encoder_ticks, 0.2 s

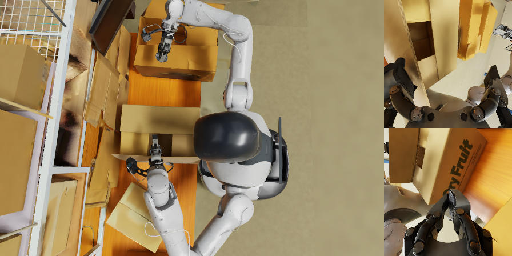R joints -81 28 75 -77 84 -37 86, 373 -422 374, 26 80 -54, 35 -60 -72, 0. L joints -22 -39 -17 -115 -81 57 -27, 361 8 429, 22 -69 -69, 0 -70 71, 120. Camera 192 98 1485, 1 -17 -99, -100 -5 0
1123,2363,2905,1176,2999,1632,3021,0,1798,1600,1860,734,1123,2699,1737,120

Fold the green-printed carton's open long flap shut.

1123,2363,2905,1176,2999,1632,3021,0,1730,1509,1950,759,1054,2699,1827,121
